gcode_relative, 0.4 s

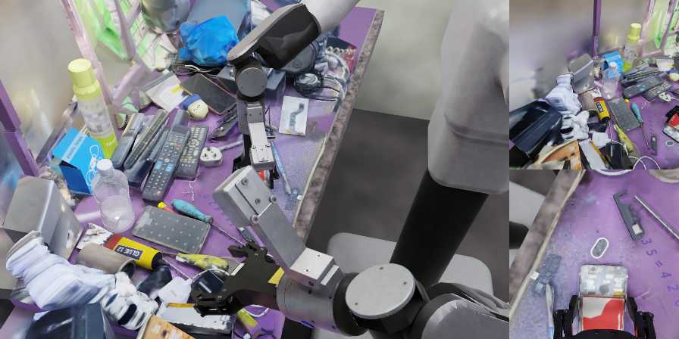R 407 51 26, -10 24 -97, 93 37 0, 65. L 357 428 289, 74 -31 -59, -38 -92 1, 70. Camera 233 707 818, 17 -65 -74, -97 -25 -1

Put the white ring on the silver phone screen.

T1 G91 G1 X-7.4 Y13.9 Z34.3 A-3.0 B-1.1 C-7.4 S25.4
